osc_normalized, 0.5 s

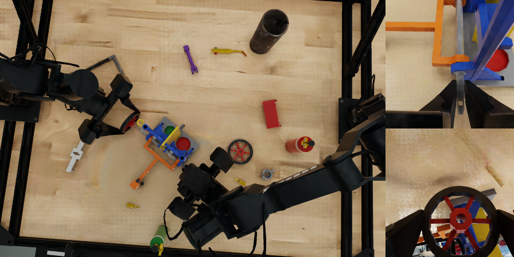R 53 -155 47, 26 68 -69, -78 57 27, 68. L 168 7 45, -41 -57 -71, -81 59 0, 7. Camera 148 21 756, -12 -1 -99, -7 100 0

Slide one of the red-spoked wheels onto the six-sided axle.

[0.014, 0.017, -0.043, 0.000, 0.000, 0.000, 0.33, 0.000, 0.000, 0.000, 0.000, 0.000, 0.000, 1.00]
